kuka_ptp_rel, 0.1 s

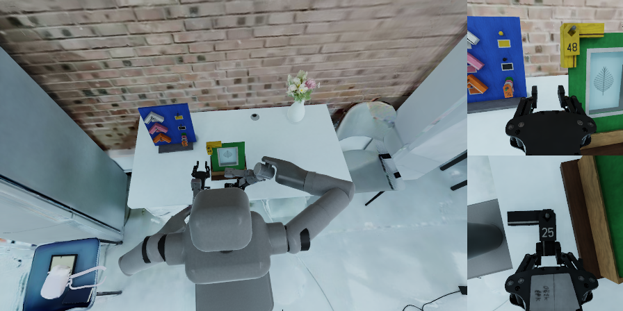R joints 69 55 -95 -115 49 42 22, 337 -63 28, 9 49 -86, 98 -18 1, 21. L joints 3 38 54 -114 -11 -15 50, 415 104 155, 98 -11 17, -12 -99 0, 34. Camera -121 -28 1220, 47 -2 -88, -7 -100 -1

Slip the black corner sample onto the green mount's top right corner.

R: PTP_REL {A1 0.60, A2 0.30, A3 0.42, A4 -0.60, A5 0.48, A6 0.65, A7 0.34}
R: GRIP(0.0)
L: GRIP(34.8)
